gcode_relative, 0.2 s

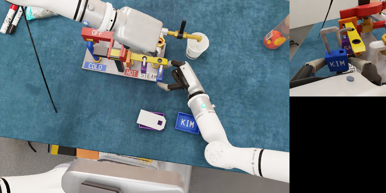R 346 -66 115, -3 96 -27, 98 -3 -19, 40, tips -4 67 126, -2 129 133, -9 86 77, -27 85 72, -46 91 69. L 368 -1 223, 0 0 -100, -8 -100 0, 0, tips -2 84 129, 0 110 136, 10 86 85, 28 87 81, 46 93 78. Camera 127 -52 755, 22 4 -97, 15 -99 -1

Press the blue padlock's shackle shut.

T1 G91 G1 X0.2 Y0.6 Z-0.3 A0.1 B0.3 C-0.1 S0.0
T2 G91 G1 X-0.6 Y0.0 Z-0.7 A0.0 B0.2 C-0.1 S0.0
